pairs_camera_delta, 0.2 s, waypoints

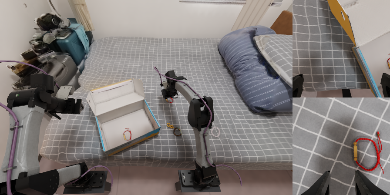R 151 -9 941, -13 35 93, 93 -29 24, 28. L -367 51 613, -1 19 98, 100 1 1, 90. Camera 821, 1 -63 -78

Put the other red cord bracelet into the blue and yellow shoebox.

R: position x=+21 y=+6 z=+44 rotation rx=-0.5 ry=-0.8 rz=-2.4 grip=+1 | L: position x=+0 y=+0 z=+0
